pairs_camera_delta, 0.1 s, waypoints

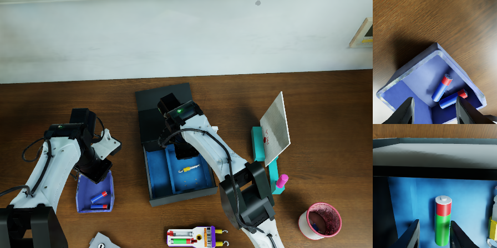R -4 84 971, 0 41 91, 19 89 -41, 26. L -254 144 883, 2 49 87, 85 45 -27, 34. Camera 941, -1 -47 -88

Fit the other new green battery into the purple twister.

R: position x=+3 y=+8 z=+5 rotation rx=-1.2 ry=+0.3 rz=-0.2 grip=+1 | L: position x=-1 y=+1 z=+0 rotation rx=-0.1 ry=-0.3 rz=-0.4 grip=-1
